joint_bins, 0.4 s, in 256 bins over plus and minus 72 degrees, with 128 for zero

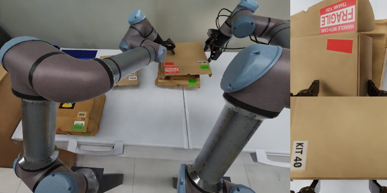R joints 73 -54 69 -99 -76 67, 727 -326 146, -3 26 -97, 100 9 -1, 88. L joints 60 -51 75 -137 -119 -40, 705 -88 158, 6 -58 -81, -8 81 -58, 88. Camera 75 2 750, 50 5 -87, 6 -100 -2

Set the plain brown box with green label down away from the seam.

128 128 128 128 128 128 255 128 128 128 128 128 128 255
